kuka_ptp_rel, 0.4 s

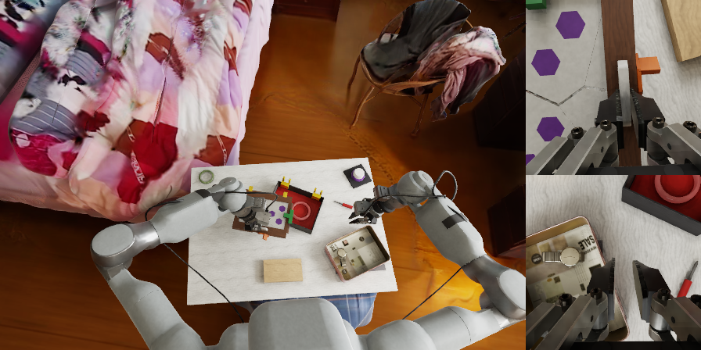R joints 8 17 -48 92 23 -14 -75, 429 -291 194, 0 42 -91, 100 0 0, 18. L joints -25 -53 73 -95 -29 35 58, 435 46 152, -7 -25 -97, -97 25 0, 8. Camera 49 49 1391, 44 -2 -90, -6 -100 -1

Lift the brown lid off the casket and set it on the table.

R: PTP_REL {A1 3.65, A2 -0.18, A3 -4.48, A4 0.00, A5 1.23, A6 0.41, A7 0.97}
R: GRIP(17.8)
L: PTP_REL {A1 -1.48, A2 7.91, A3 2.37, A4 -5.92, A5 -1.90, A6 0.59, A7 -2.92}
L: GRIP(0.0)
